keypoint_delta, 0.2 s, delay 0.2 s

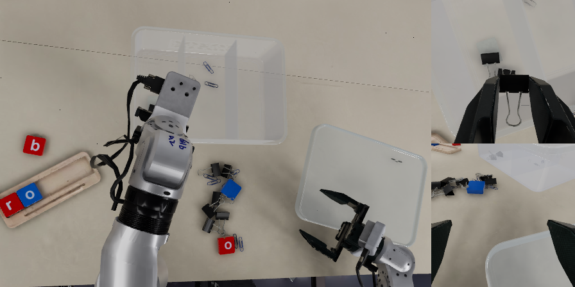R 355 645 -51, -84 20 51, 52 -1 85, 82. L 78 615 107, 18 90 40, 94 -4 -33, 24. Camera 700, 25 96 11, 97 -25 0

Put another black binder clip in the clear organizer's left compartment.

R500500500 L498538507460508503505504486
